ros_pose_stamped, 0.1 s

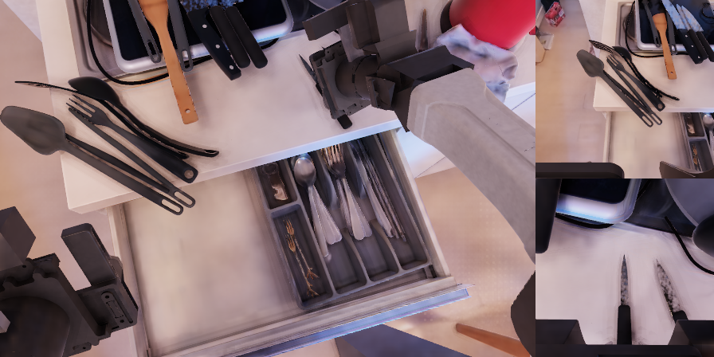R 540 -144 195, 54 15 -83, 26 -97 -1, 28. L 335 218 395, 71 3 -70, 4 -100 0, 74. Camera 287 39 792, 25 -6 -97, -25 -97 0
right_pose: {position: {x: 0.5405, y: -0.1443, z: 0.1949}, orientation: {x: -0.948, y: -0.124, z: -0.292, w: 0.043}}
right_gripper: {position: 0.0281}
left_pose: {position: {x: 0.3351, y: 0.2181, z: 0.3948}, orientation: {x: -0.922, y: -0.017, z: -0.387, w: 0.010}}
left_gripper: {position: 0.0740}

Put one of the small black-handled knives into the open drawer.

right_pose: {position: {x: 0.5417, y: -0.1434, z: 0.1861}, orientation: {x: -0.949, y: -0.125, z: -0.288, w: 0.040}}
right_gripper: {position: 0.0297}
left_pose: {position: {x: 0.3351, y: 0.2181, z: 0.3947}, orientation: {x: -0.922, y: -0.017, z: -0.387, w: 0.010}}
